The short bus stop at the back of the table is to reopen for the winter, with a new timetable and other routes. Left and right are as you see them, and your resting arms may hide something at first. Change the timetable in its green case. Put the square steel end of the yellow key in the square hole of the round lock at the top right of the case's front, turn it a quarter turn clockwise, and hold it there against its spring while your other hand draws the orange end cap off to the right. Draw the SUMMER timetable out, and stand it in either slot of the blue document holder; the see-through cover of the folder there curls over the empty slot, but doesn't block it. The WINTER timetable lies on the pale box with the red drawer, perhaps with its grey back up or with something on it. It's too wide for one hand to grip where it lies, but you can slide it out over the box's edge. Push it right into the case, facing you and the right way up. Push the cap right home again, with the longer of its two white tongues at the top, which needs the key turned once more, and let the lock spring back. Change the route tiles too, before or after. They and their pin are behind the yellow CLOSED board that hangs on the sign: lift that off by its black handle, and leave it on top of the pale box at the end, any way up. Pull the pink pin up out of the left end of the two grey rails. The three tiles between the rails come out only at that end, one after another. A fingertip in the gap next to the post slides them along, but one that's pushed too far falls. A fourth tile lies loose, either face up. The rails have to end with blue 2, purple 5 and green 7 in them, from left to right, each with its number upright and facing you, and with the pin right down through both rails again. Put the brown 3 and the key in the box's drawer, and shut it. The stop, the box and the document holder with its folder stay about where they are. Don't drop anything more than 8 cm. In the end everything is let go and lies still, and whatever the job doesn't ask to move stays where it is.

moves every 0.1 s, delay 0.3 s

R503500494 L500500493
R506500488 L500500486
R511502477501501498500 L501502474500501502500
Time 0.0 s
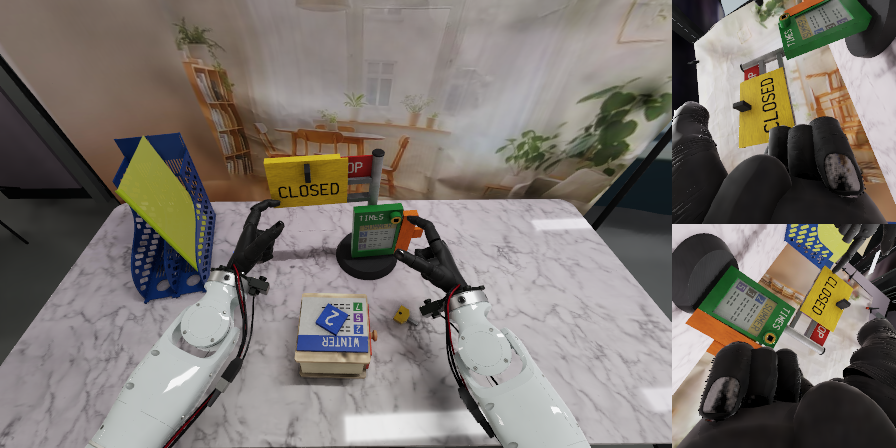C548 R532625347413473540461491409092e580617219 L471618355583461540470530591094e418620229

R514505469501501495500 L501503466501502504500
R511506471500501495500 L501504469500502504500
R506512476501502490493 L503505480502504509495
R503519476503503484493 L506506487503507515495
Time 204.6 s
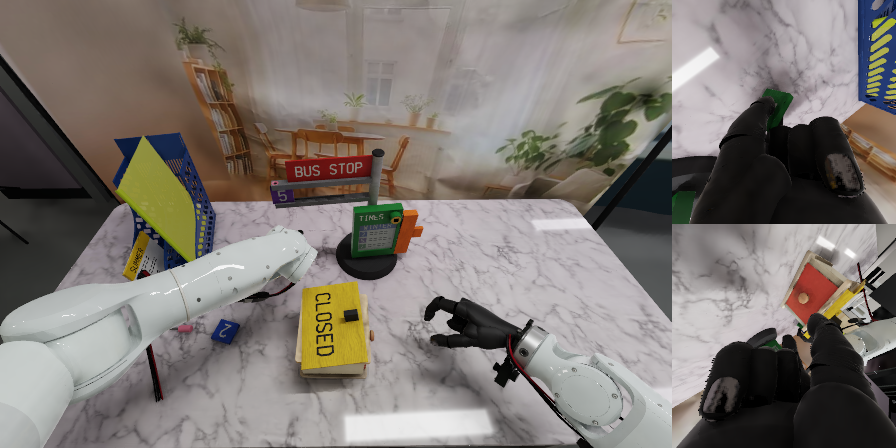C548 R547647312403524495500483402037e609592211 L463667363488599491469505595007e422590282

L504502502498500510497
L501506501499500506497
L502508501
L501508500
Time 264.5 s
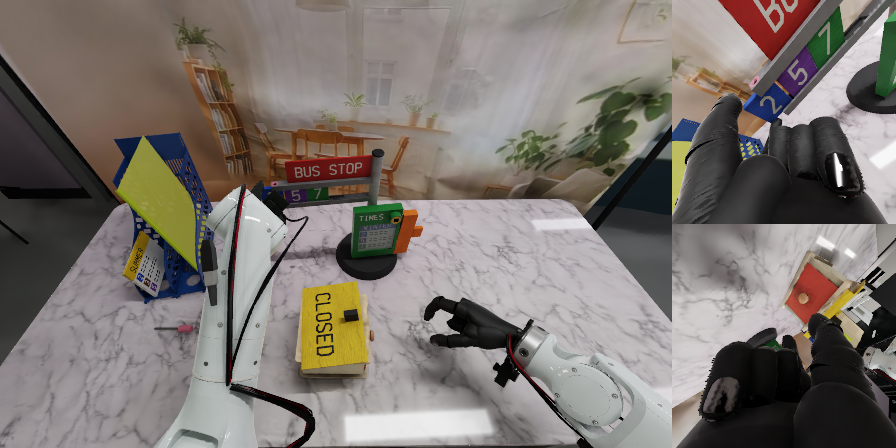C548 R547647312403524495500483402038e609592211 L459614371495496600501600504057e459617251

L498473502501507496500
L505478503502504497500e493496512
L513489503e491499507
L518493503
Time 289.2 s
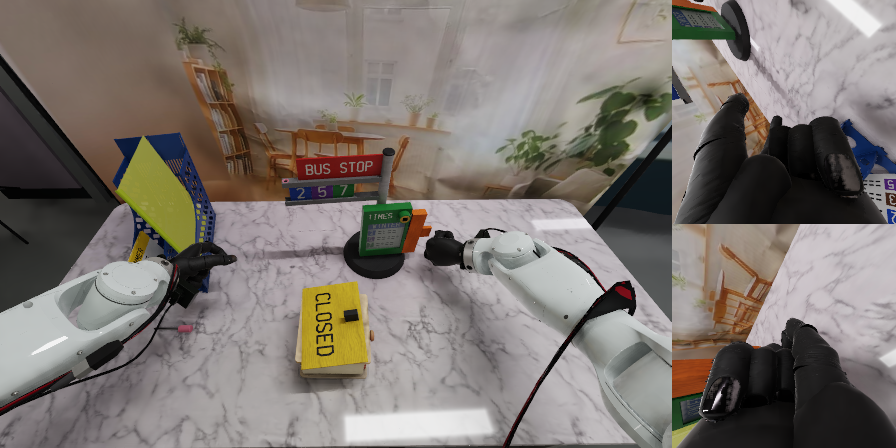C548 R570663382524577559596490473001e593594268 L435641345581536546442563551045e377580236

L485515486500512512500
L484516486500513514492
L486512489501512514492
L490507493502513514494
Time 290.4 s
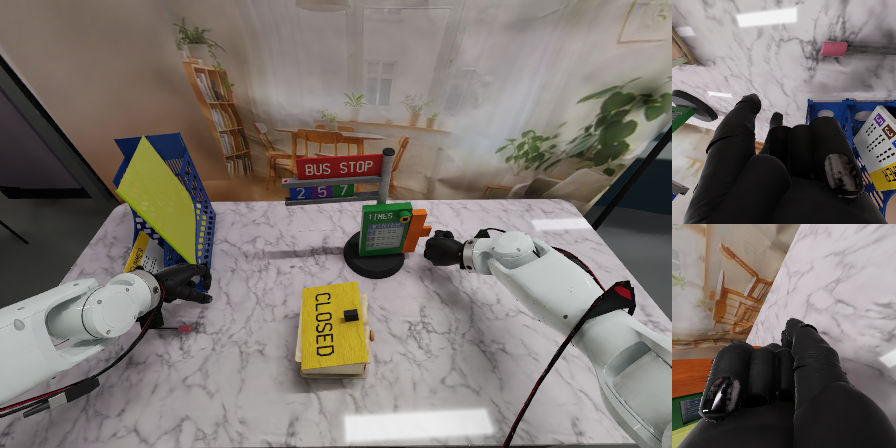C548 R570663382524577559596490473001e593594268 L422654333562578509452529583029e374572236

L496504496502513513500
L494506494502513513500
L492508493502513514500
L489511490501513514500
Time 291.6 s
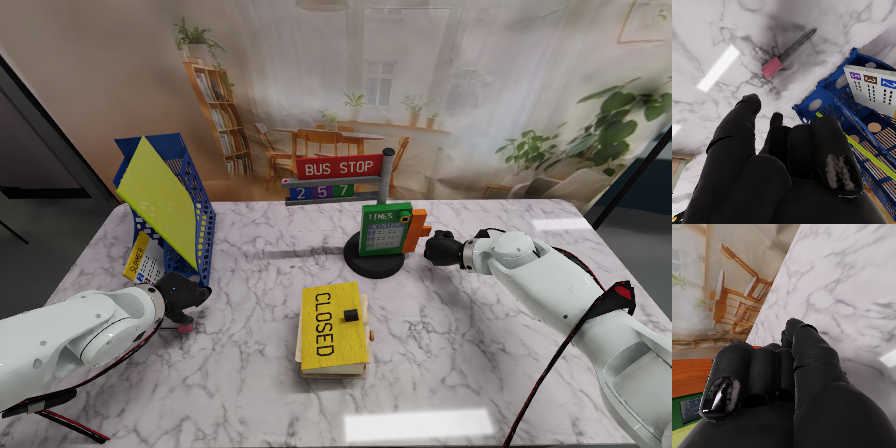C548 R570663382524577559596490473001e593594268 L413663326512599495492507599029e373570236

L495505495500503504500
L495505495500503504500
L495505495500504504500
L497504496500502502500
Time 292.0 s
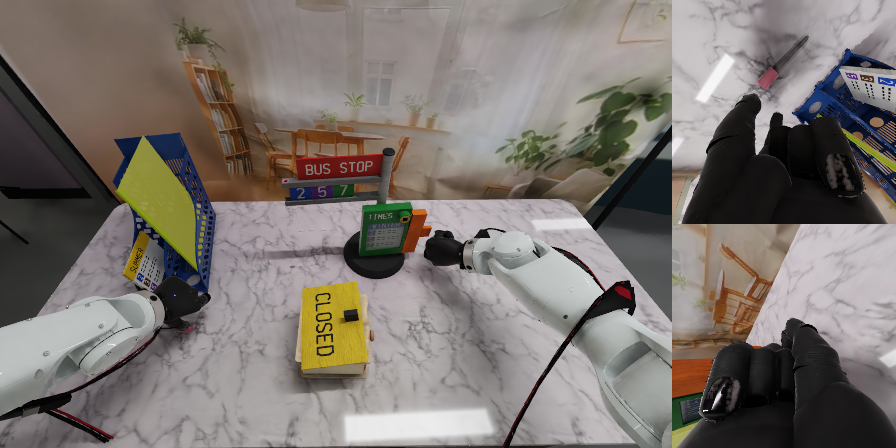C548 R570663382524577559596490473001e593594268 L411665324504600494498506600029e373570236

L499502498
hold
hold
R495501500 L498504499
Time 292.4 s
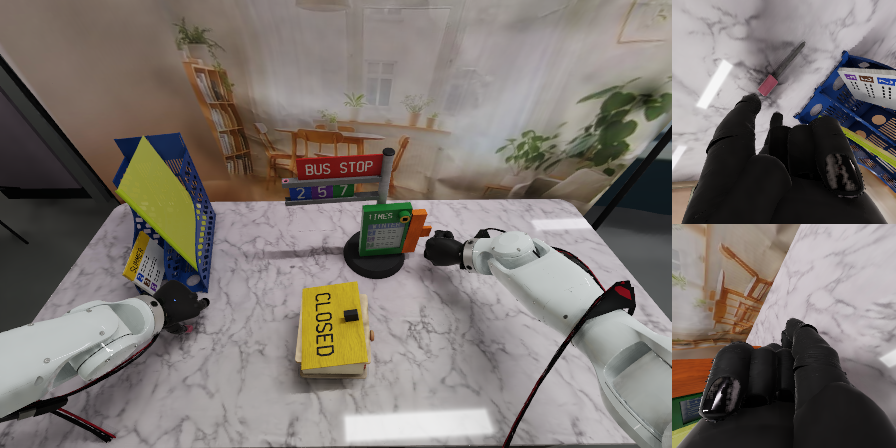C548 R570663382524577559596490473001e593594268 L410667323500600494502506600029e373570236

R490501501 L496507498
R485501500 L494513498
R483501500 L493516498
R487502500 L493518497500501500500
R491502499 L492518497
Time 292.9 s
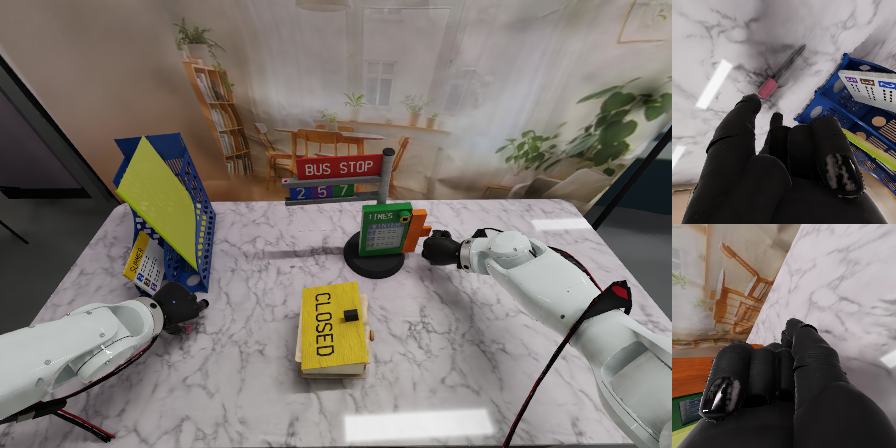C548 R567663382525576560596490473001e592594268 L409668323500600495501505600029e373571236

R494502499 L494515497
R493501499 L496512497
R493501499 L499506498
R492501499 L499503499
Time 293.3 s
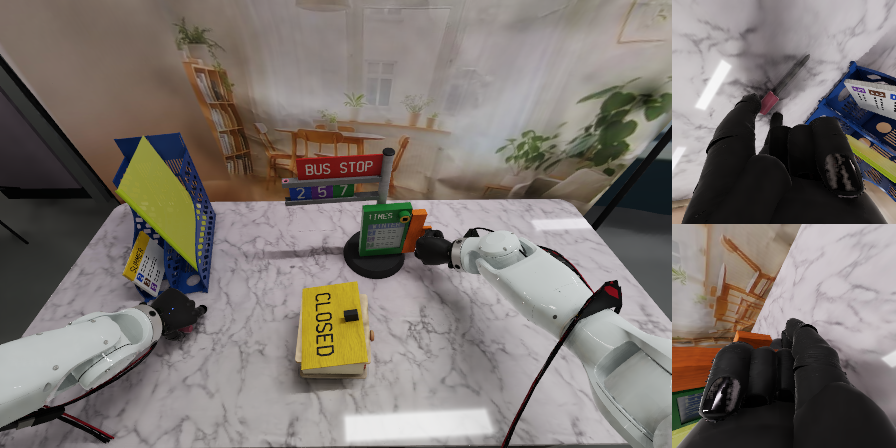C548 R563663382524576560596490473001e591595268 L406675322500600495502505600029e374573236

R490501499 L500501500500501500487
R488501499 L500501500500500500487
R486501499 L501501500
R484501499 L502502499
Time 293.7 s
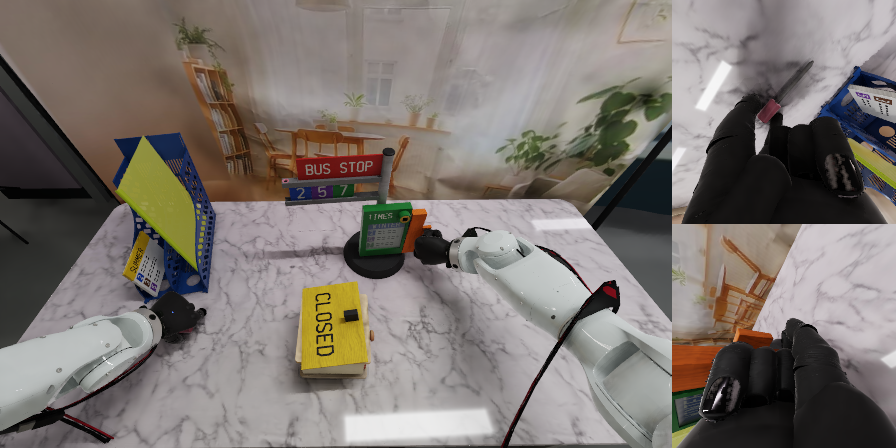C548 R563663383526576559595490472001e591595268 L405677322500600495502505600025e374574236

R483501499 L503503499
R481501499 L503503499
R481501498500497501500 L501502499500500500486
R481501498500497502500 L499501499500500500486
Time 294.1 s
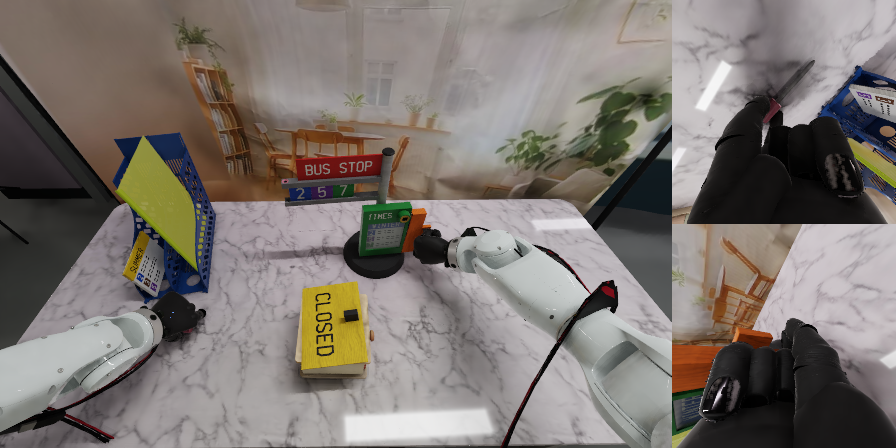C548 R563663383527576559595489471001e591595269 L405677322500600495502505600014e375574236

R480501498500497502500 L499500499500500500491
R479501498500497502500 L499501499500500500491
R479501497499497502500 L499501499500500500491
R479501497499497502500 L500500500
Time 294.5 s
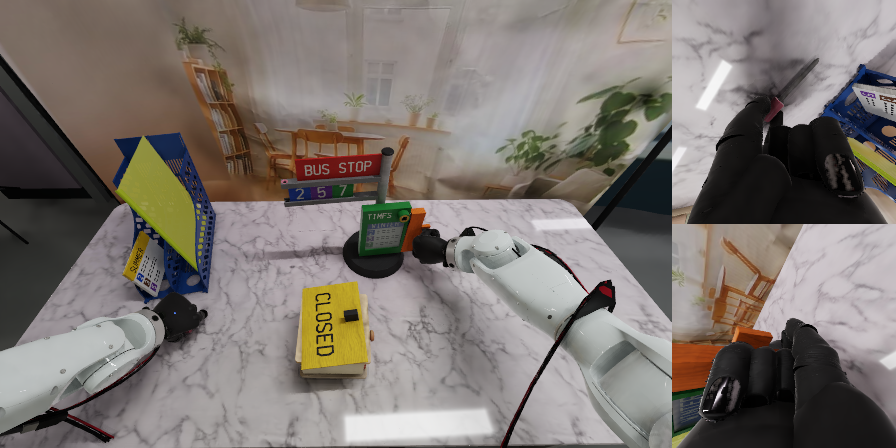C548 R562663383528576559595488471001e591595269 L406678322500600495502505600013e375575237

R480501497500497502500
R480501497500496502500
R481501497499496502500
R481502497499496503500
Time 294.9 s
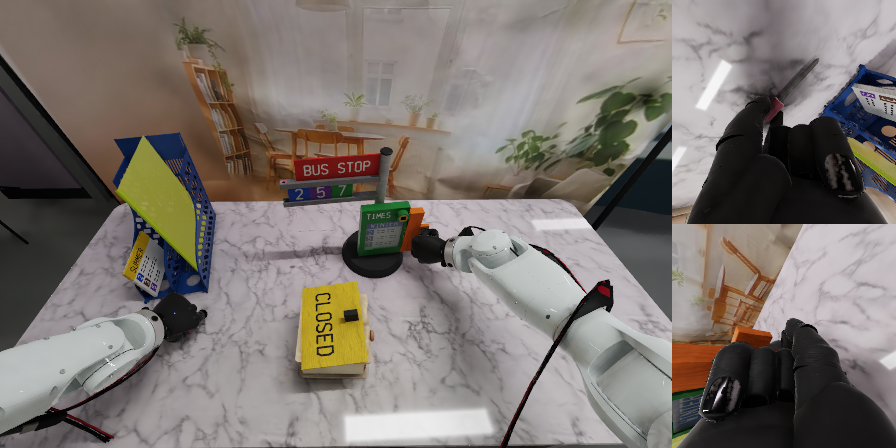C548 R561663384528576559595488470001e590596269 L406678322500600495503505600013e375575236

R481502497499497503500
R482502496500497502500
R482501496500497502500
R482501496499497502500
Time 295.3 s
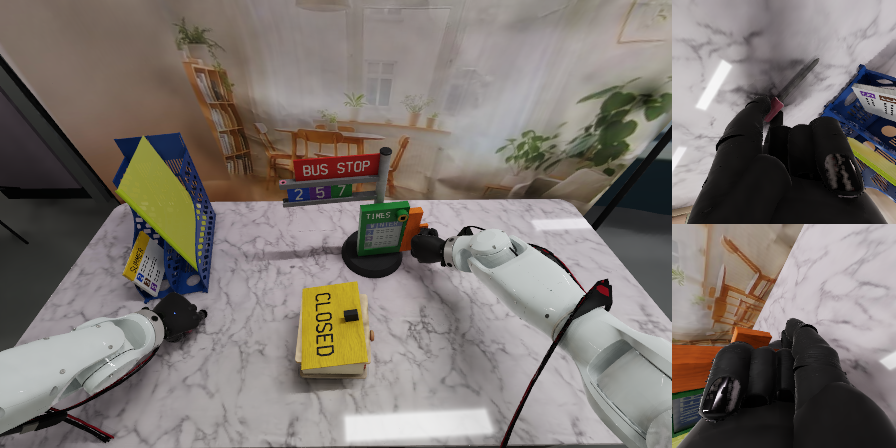C548 R561663384528576559595488471001e590595269 L406678322500600495503505600013e375575236

R483501496499497502500
R484501496499497502500
R484501497500497502500
R484501497500497502500
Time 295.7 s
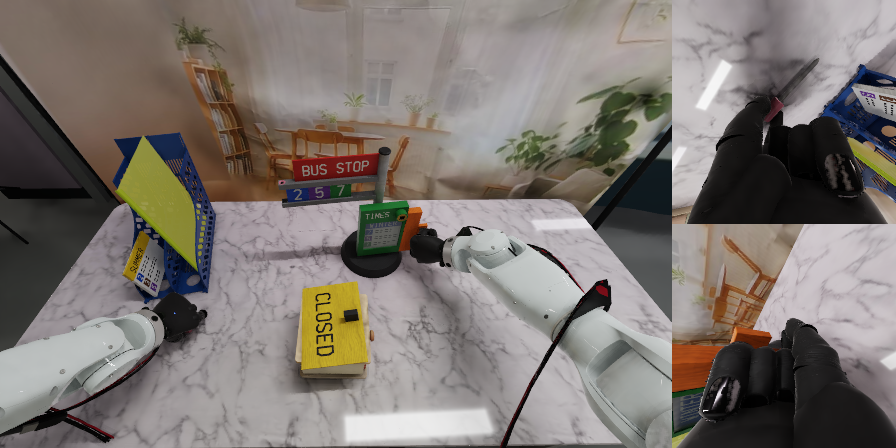C548 R560663384528575559595488470000e590596269 L406678322500600495503505600013e375575236

R484501496499497502500
R484502496499497502500
R484501497500497502500
R484501497500497502500
R484501497499497502500
R484502497499497502500
R483502496500497502500 L500494500
R482501496500497502500 L500488500
R482501496499497502500 L502475502
R482501496499497502500 L504464506501500498491
R482501496499497502500 L503467507
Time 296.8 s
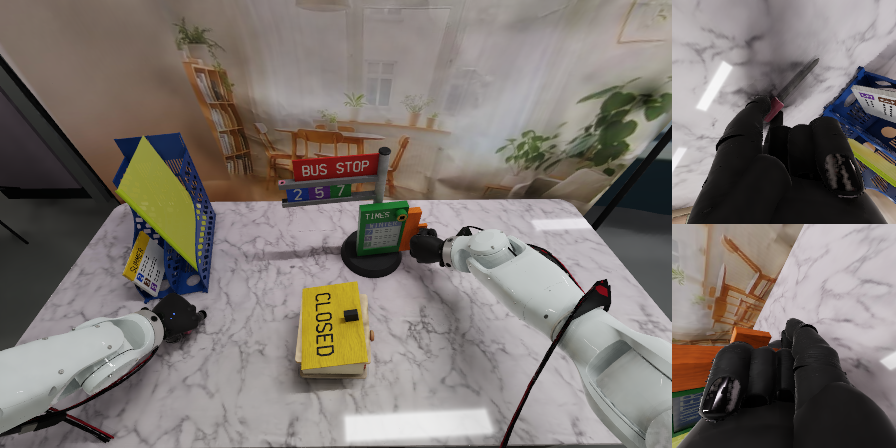C548 R560663384528575560595488470000e590596269 L406677321500600494502506600013e374574236

R481501496500497503500 L508469511502500494491
R480501496500496503500 L514469514501500489491
R479501496499496502500 L514468517502500489491
R479501496499497502500 L514468518503499488491
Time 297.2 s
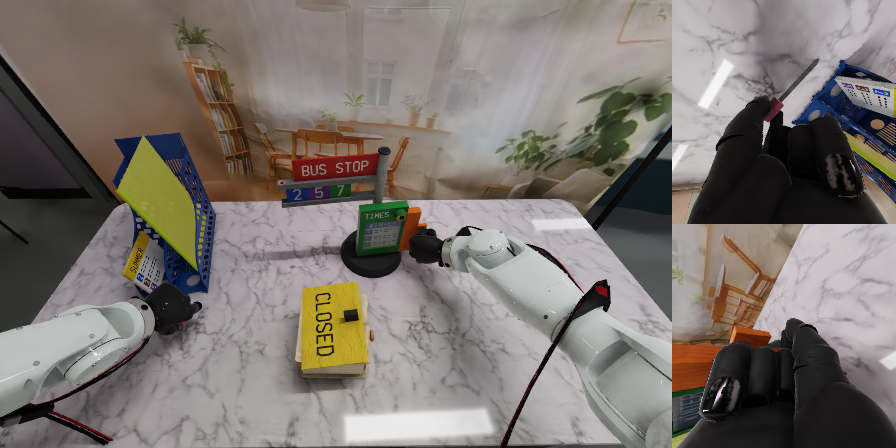C548 R560663384528575559595488470000e590596269 L406667321501600494502506600013e373568234

R478501496499497502500 L518468518502499486491
R477501496500496503500 L515472517502499488491
R477501496500496503500 L514471517503499489491
R478501496500496503500 L515470517502498487491
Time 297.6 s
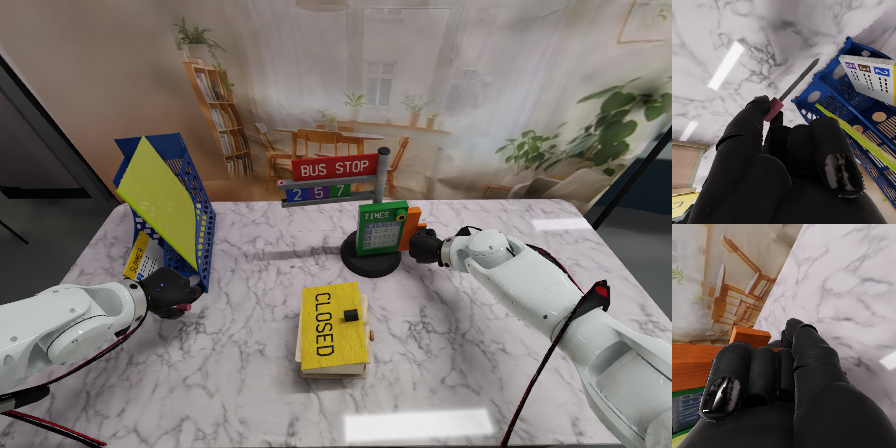C548 R560663384529575559595488470000e590596269 L412657326517598494502506600013e372565233

R479501496499496503500 L514472517502499488491
R479501496499496502500 L514472518502499488491
R478501496499497502500 L517470518502498487491
R478501496500497502500 L515472517503499488491
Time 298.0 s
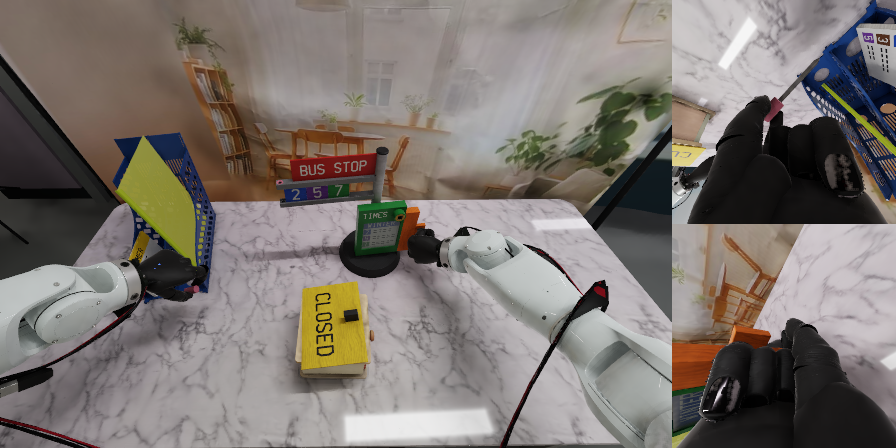C548 R559663384528575559595488470000e590596269 L419645332537593496500504600013e372564234

R482501495500496503500 L515472516503499488491
R486501495499496503500 L516470517502498487491
R488501495499496503500 L516472516502499488491
R495501496500497502500 L516472516502499488491
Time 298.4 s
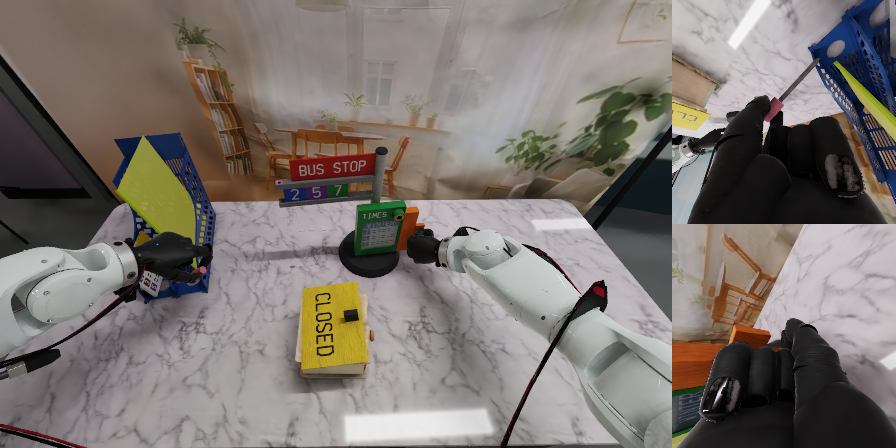C548 R558663383529575559595488470000e590596269 L425636337552585498499503600013e372565235

R501501496 L517471517502499486491
R504501497 L515472516502499488491
R509501497 L515472516502498488491
R513500496 L517470517502498486491
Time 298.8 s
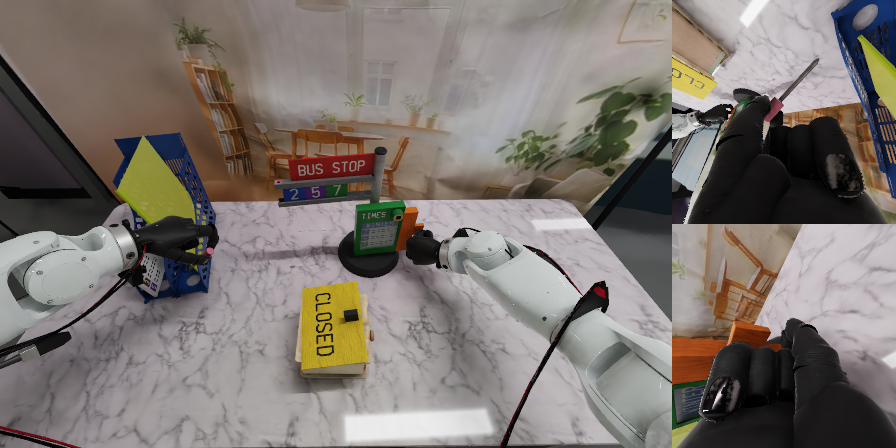C548 R557664383526576560595489472000e590596269 L430627342565576500497503600013e372566237

R513500496 L515473515502499488491
R515499491 L515472515502499488491
R517497487 L517469516502499486491
R517497487 L516472515502499488491
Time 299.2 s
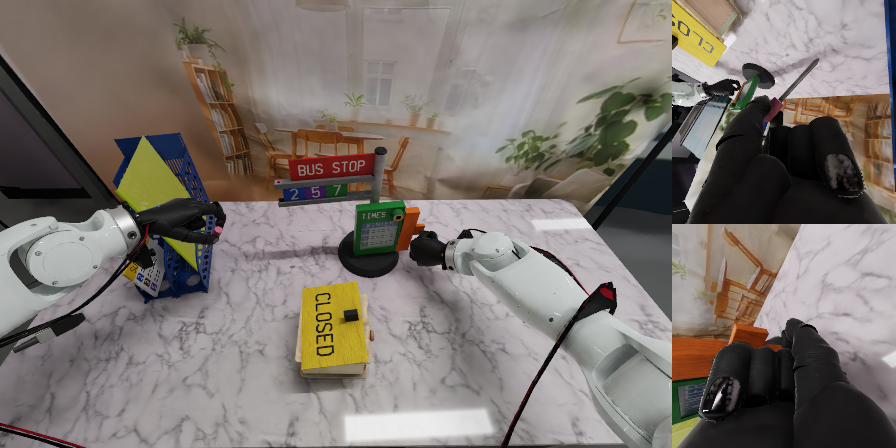C548 R560664381524576560596490474000e592595267 L437616348579562502496502600013e374569240

R516494481500500500507 L514474514502499489491
R518490474500500501507 L514473514502498488491
R522490470499500500505 L515472515502498488491
R513494481 L510482511501499492491
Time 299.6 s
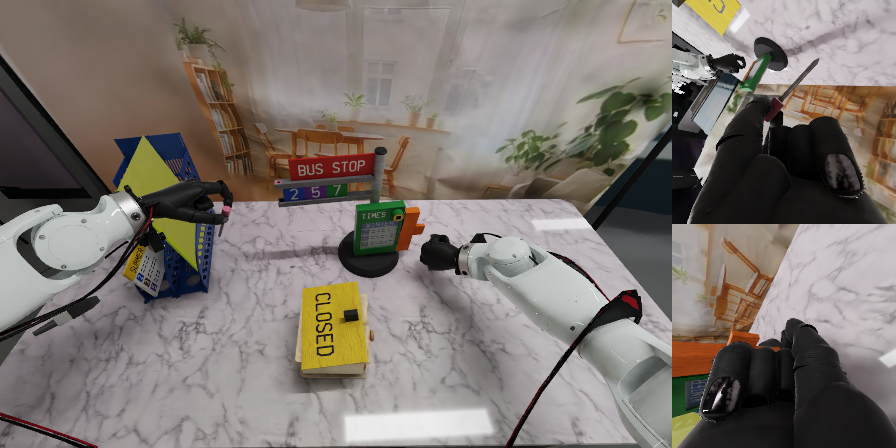C548 R566662377524576560596490474000e597594263 L443606354588547504495502600013e375572244

R510492480500500500513 L510481511501499492491e506511507
R511487474500500501513 L511477512501499490491
R517485468500500500507 L515473513502498488491
R510490479 L510483509501499492491
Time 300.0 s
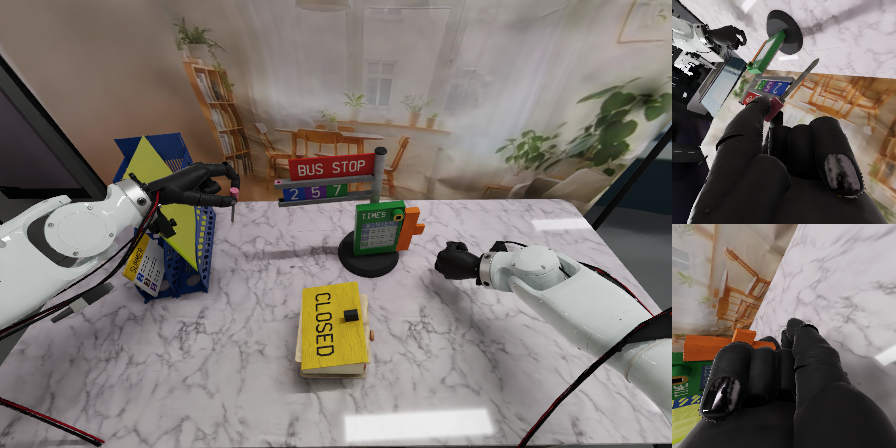C548 R573659369525576560596490474002e605591255 L448599358593536506493502600013e377574247

R509491478500500500511 L512480511501499490491
R511488474500500500511 L514473515501498488491
R514487473499500499506 L516472515502498488491
R507492481499500500505 L515480516502499492491
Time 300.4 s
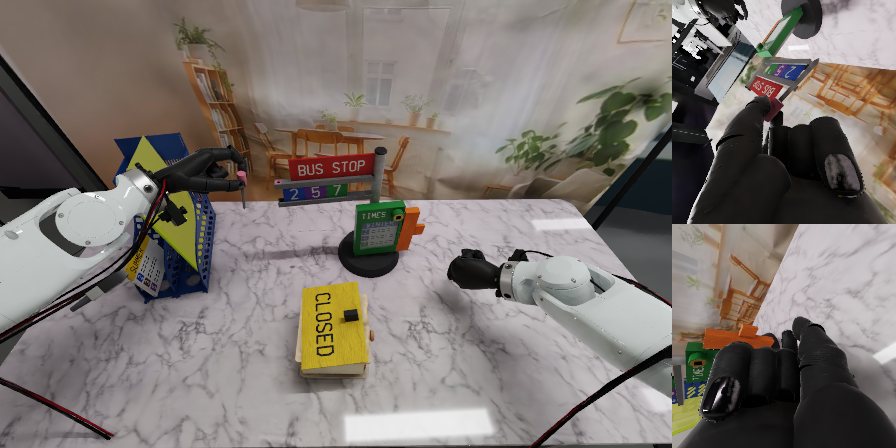C548 R578654359524576560596491474015e613584246 L453591362597522507492502600013e380579250

R503495489500500500505 L514489516501499495491
R502497493 L513492514501499497491
R502497495 L512494511
R502497496 L509495510
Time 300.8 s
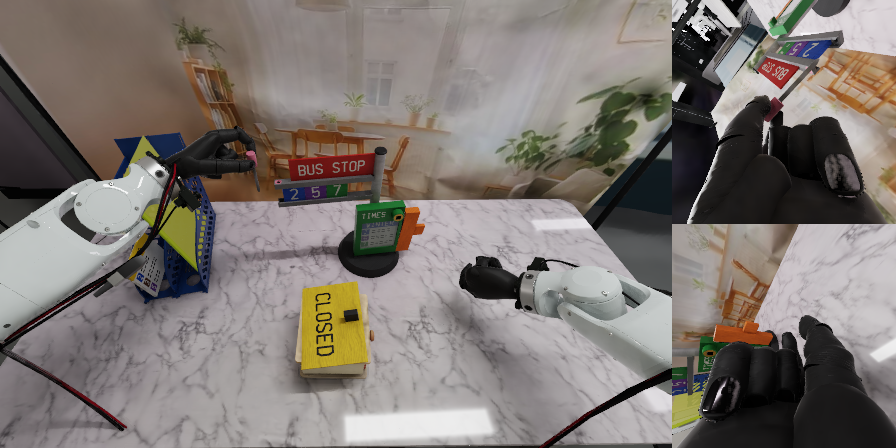C548 R583650350525577560596490473025e618577240 L459583368599509509491502600013e384582255

R501498496 L507495508500500498491
R501499498 L503497505
L503498504
L504498505
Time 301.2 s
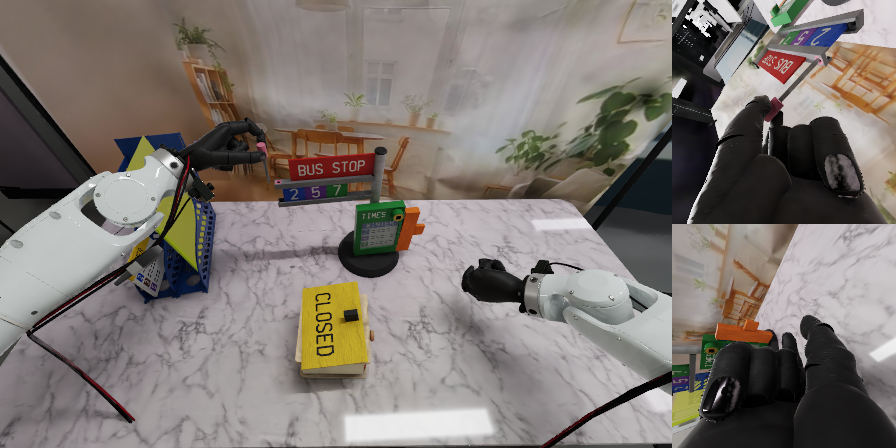C548 R583649348525576560596490473026e619575238 L463582372599507509491502600013e388584260

L506498506
L506498506
L504498504
L501498502
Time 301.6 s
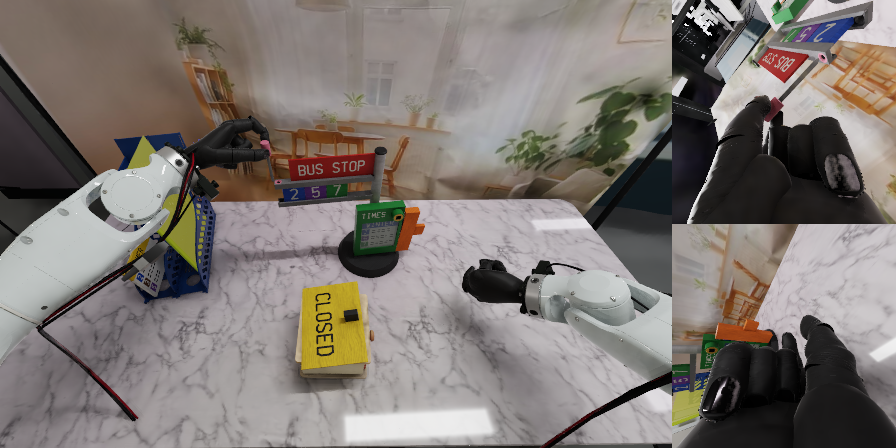C548 R584649348525576560596490473026e619575238 L464581373599506509491502600013e389584261

L500498502
L500498502
L500498501
hold
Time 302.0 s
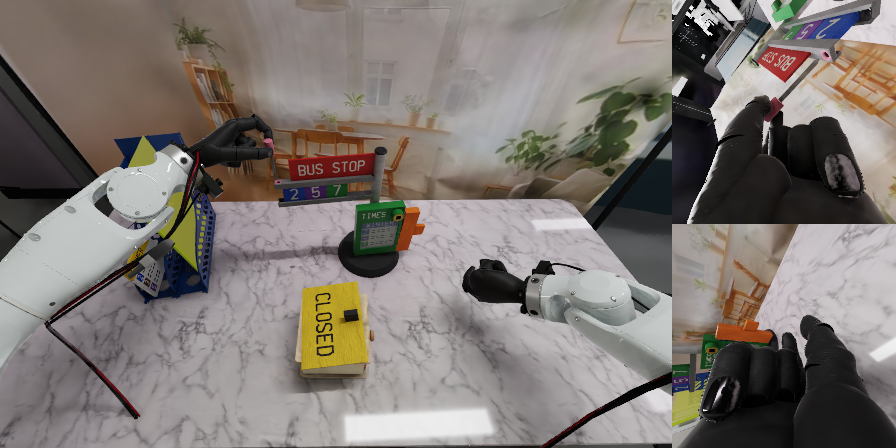C548 R584649348525576560596490473026e619575238 L465581374599506509491502600013e390585263

hold
L501500502
L501501503
L502503503499500501491
L502504503
L502506502
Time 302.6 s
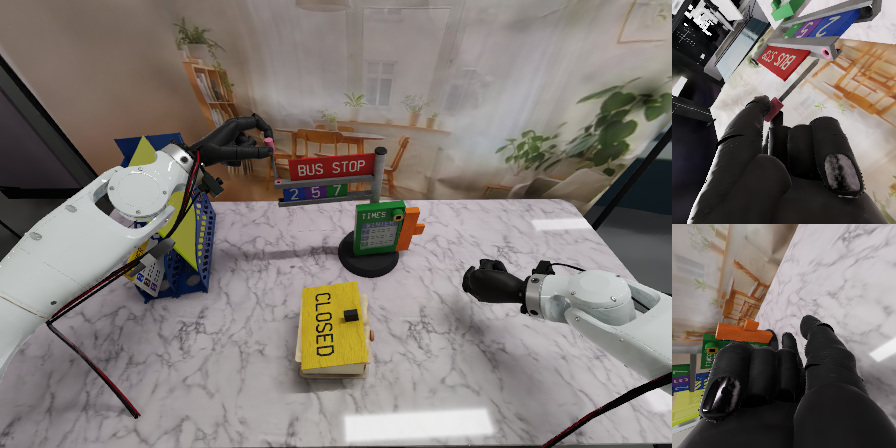C548 R584649348525576560596490473026e619575238 L466581375599506509491502600013e391585263

L501509501
L500510500
L500511500
L500516500
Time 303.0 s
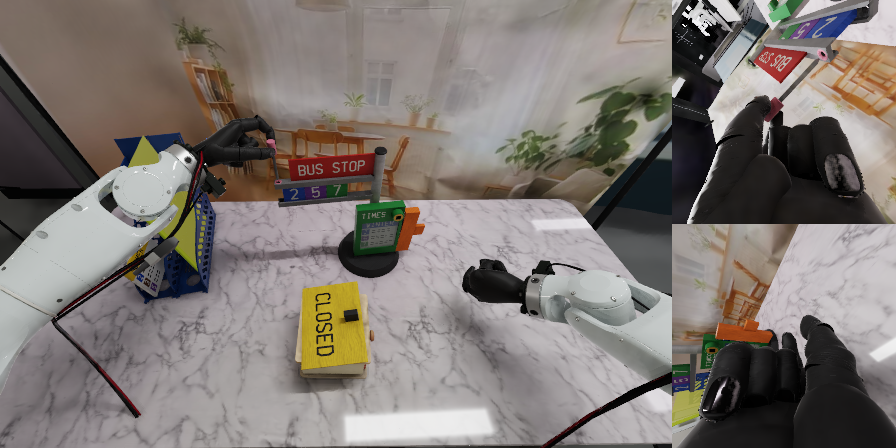C548 R584649348525576560596490473026e619575238 L466583376599507509490503599013e391585264

L500520499
L500524499
L500522499
L500517500
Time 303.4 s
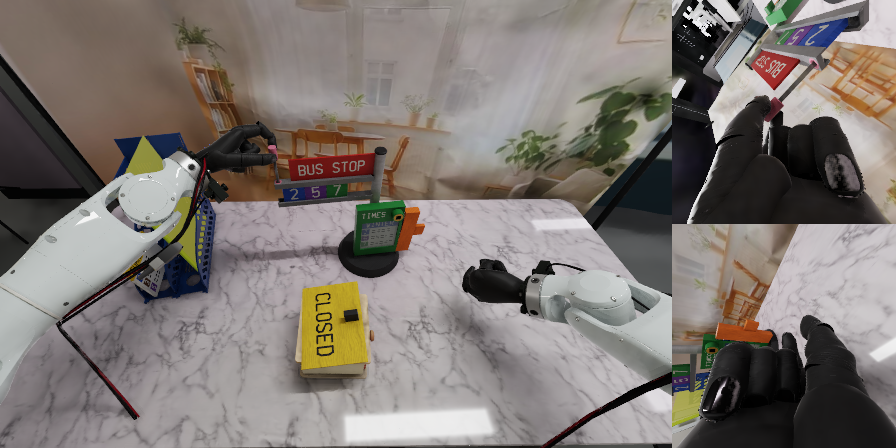C548 R584649348525576560596490473026e619575238 L466587376599507509491502600013e392586264

L500514500
L500512500
L500511499
L500507499
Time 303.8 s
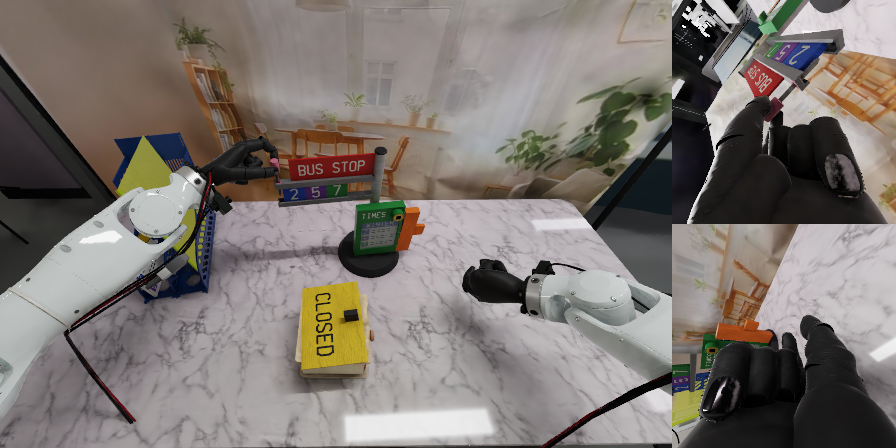C548 R584649348525576560596490473026e619575238 L466594376599507509490503600013e393588263

L500506500
L500507500
L500508500
L500507499
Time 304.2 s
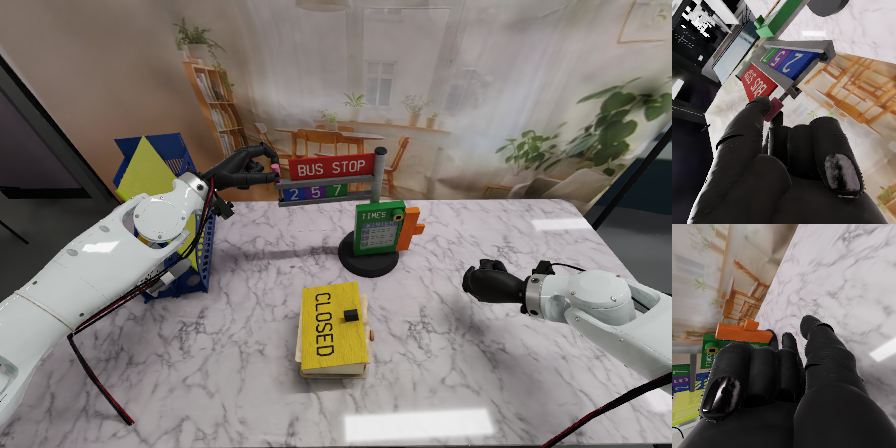C548 R584649348525576560596490473026e619575238 L466598376599507509490503600013e394589263

L500507499
L500505499
L500503500
hold
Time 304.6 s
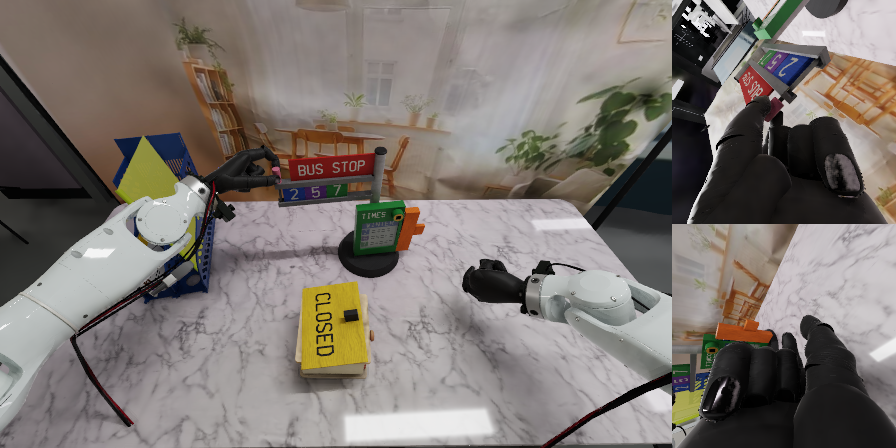C548 R584649348525576560596490473026e619575238 L466600376599507509490503600013e394590263

hold
hold
hold
L500501500500500500520
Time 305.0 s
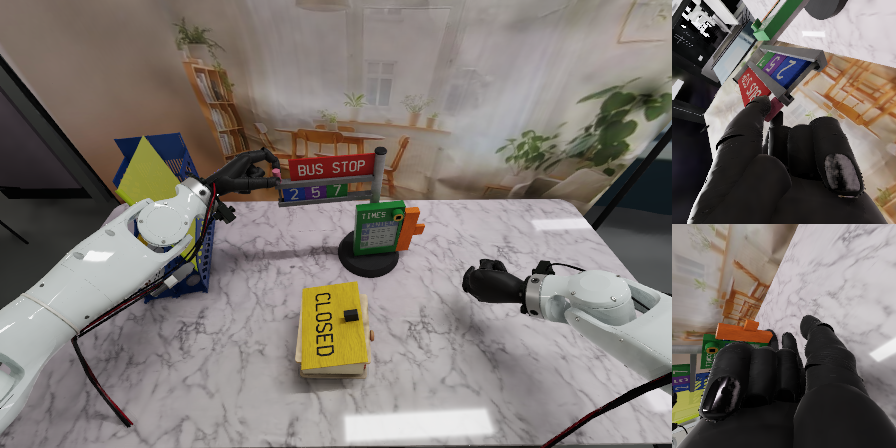C548 R584649348525576560596490473026e619575238 L466601376599507509490503599013e395590263

L500501500500500500520
L500500500500500500514
hold
hold
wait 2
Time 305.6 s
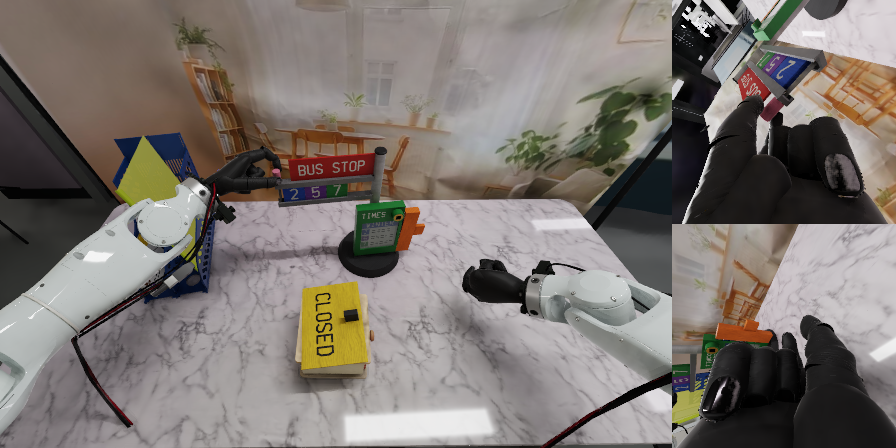C548 R584649348525576560596490473026e619575238 L466601376599507509490503600025e395590263

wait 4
L495497499
L489493498
L479482492500500500507
L473471486500500500507
L476465477501500501515
L484464471501500501512
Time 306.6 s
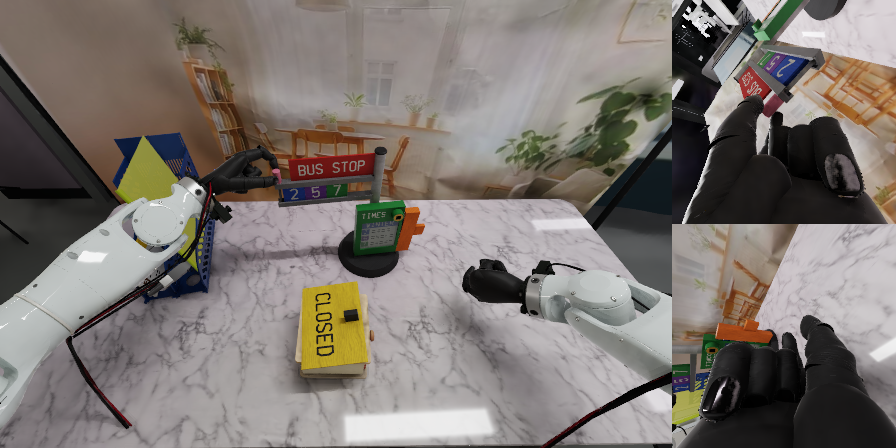C548 R584649348525576560596490473026e619575238 L464599375599507509491503600026e393589262

L491474476500500501510
L494483484500500501506
L497493493
L498497498
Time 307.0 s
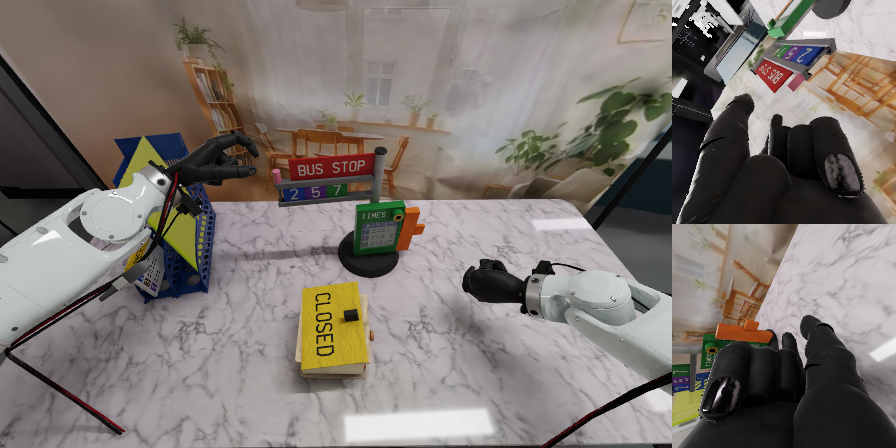C548 R584649348525576560596490473026e619575238 L456586366599507509491503600042e384583254

hold
hold
hold
hold
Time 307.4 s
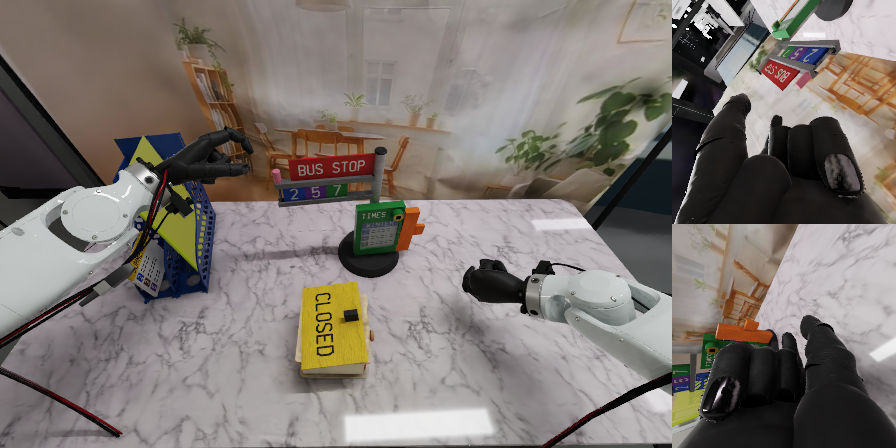C548 R584649348525576560596490473026e619575238 L455584363599508509491503600045e381580251

hold
hold
hold
hold
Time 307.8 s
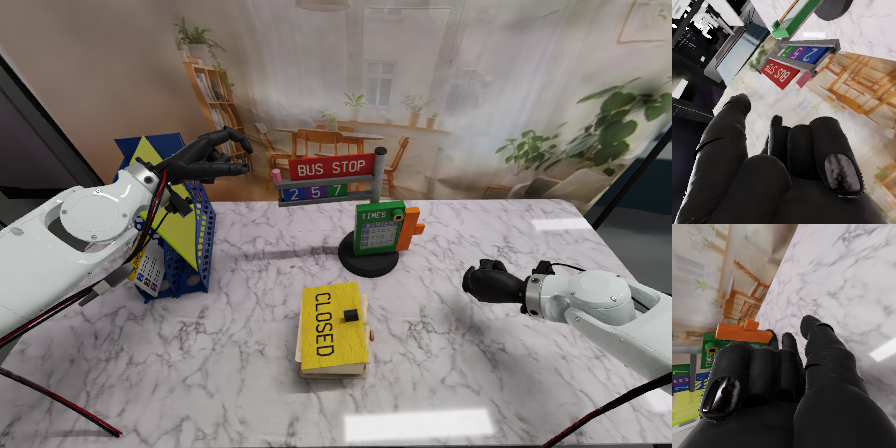C548 R584649348525576560596490473026e619575238 L455583363599508509491503600045e381580251

hold
hold
hold
hold
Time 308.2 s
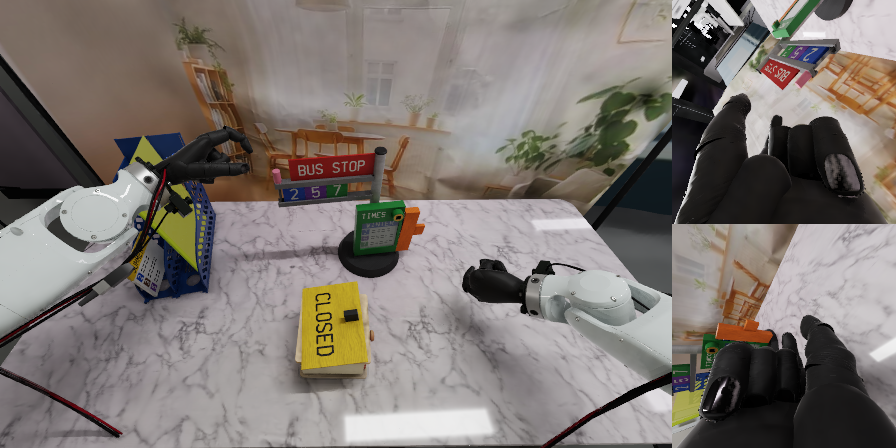C548 R584649348525576560596490473026e619575238 L455583363599508509491503600045e381580251

hold
hold
hold
hold
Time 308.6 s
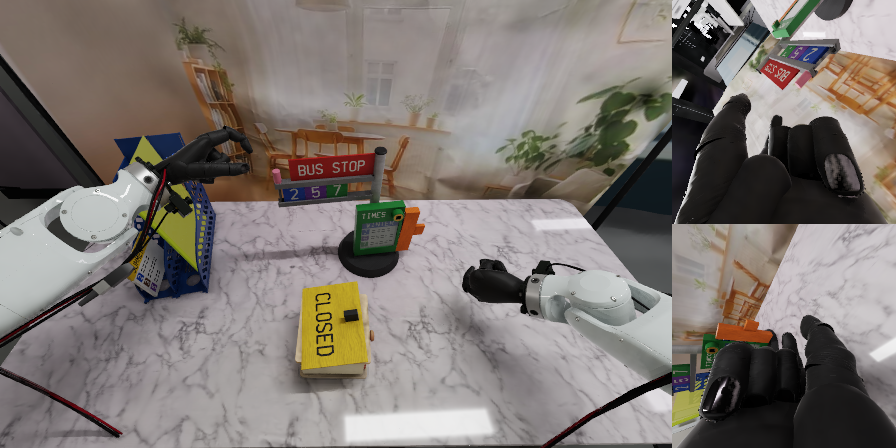C548 R584649348525576560596490473027e619575238 L455583363599508509491503600045e381580251

done
